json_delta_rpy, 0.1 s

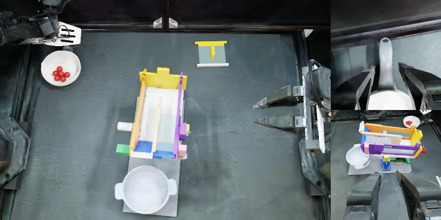R 29 -192 306, 8 87 -48, 100 -8 1, 20. L 360 301 42, 50 -6 -86, -11 -99 0, 37. Camera -173 -23 868, 35 2 -94, 2 -100 -1

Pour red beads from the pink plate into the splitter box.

{"right": {"grip": 0.35}, "left": {"position": {"x": -0.1, "y": 0.9, "z": 0.3}}}
